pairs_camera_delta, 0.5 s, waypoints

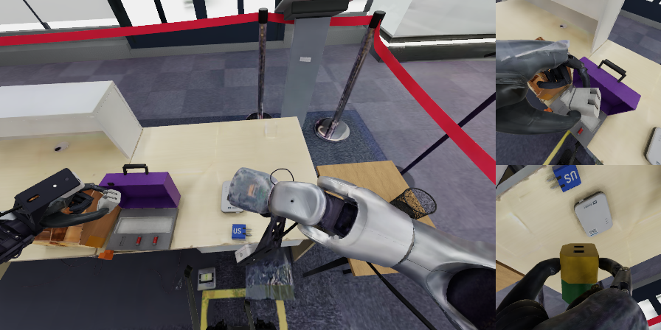R 0 88 455, 1 7 100, -91 -41 4, 41, tips 72 93 130, 61 146 131, 38 110 68, 21 117 74, -1 120 70. L -369 96 473, 70 26 66, 40 63 -67, 40, tips 54 -96 136, 44 -151 138, 17 -116 74, -1 -125 83, -22 -128 77. Camera 638, -3 -58 -82

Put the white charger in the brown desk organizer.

R: position x=+0 y=+0 z=+0 grip=-12 thumb thumb_x=+0 thumb_y=-1 thumb_z=+0 index index_x=+0 index_y=+0 index_z=+0 | L: position x=-138 y=-7 z=+30 rotation rx=-4.7 ry=-23.8 rz=+7.3 grip=-13 thumb thumb_x=+0 thumb_y=+1 thumb_z=+0 index index_x=+0 index_y=+0 index_z=+0 middle middle_x=+0 middle_y=+0 middle_z=+0
